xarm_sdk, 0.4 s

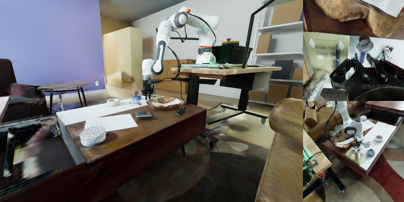R 530 -147 37, -2 2 -100, 96 27 -2, 38. Camera 1119 895 330, -50 -83 -26, -86 51 0
arm.set_servo_cartesian([530.3, -147.2, 37.2, -179.0, -1.2, 105.6])
arm.set_gripper_position(369)

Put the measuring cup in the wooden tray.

arm.set_servo_cartesian([538.0, -149.7, 16.1, -179.9, -0.5, 104.3])
arm.set_gripper_position(367)
